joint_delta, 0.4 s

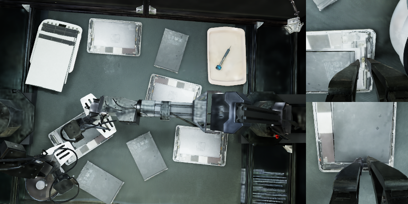R joints -4 48 -33 16 56 -44, -7 152 28, -20 32 -92, 83 55 1, 5. L joints -33 -2 53 0 40 23, -121 272 15, 0 0 -100, -55 84 0, 10. Camera 6 -12 840, 7 -6 -100, 0 -100 6

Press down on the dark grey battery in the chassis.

R500500500500500500499 L510503497500502511519
